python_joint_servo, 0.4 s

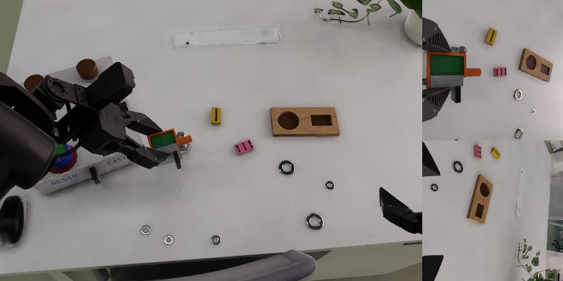R joints 29 -11 -34 -156 -5 68 43, 371 -338 136, 78 22 -59, 29 -96 2, 108. L joints -52 49 -47 -108 20 57 -61, 485 114 126, 13 -56 -82, -97 -23 1, 52. Camera 147 37 767, 47 -4 -88, -8 -100 0
right.servo_j([0.499, -0.198, -0.592, -2.727, -0.079, 1.185, 0.752])
right.gripper.move(0.108)
left.servo_j([-0.904, 0.861, -0.824, -1.887, 0.344, 0.993, -1.067])
left.gripper.move(0.052)

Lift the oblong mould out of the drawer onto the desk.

left.servo_j([-0.882, 0.806, -0.819, -2.009, 0.364, 1.120, -0.987])
left.gripper.move(0.011)
